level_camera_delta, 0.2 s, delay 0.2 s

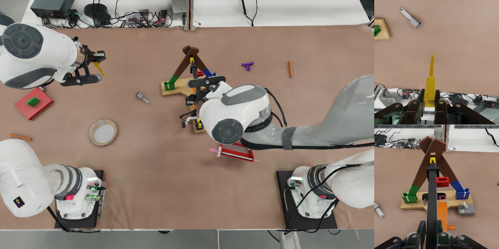R 44 652 376, -12 71 69, 98 0 17, 16. L -362 577 489, -6 82 56, -99 3 -14, 14. Camera 934, -1 94 35, 100 1 0

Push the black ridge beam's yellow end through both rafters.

R499500508503500501484 L500500499500500500486
